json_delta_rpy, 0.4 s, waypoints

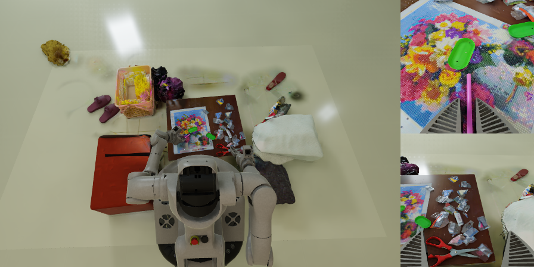R 351 -278 236, 79 -2 -61, -1 -100 2, 119. L 536 105 20, 37 -42 -83, -76 -66 0, 19. Camera -189 -2 1484, 46 -1 -89, -4 -100 0

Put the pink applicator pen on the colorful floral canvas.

{"left": {"position": {"x": -0.3, "y": -1.6, "z": -0.7}, "rotation": {"roll": -0.4, "pitch": 0.1, "yaw": 0.2}, "grip": 0.02}}
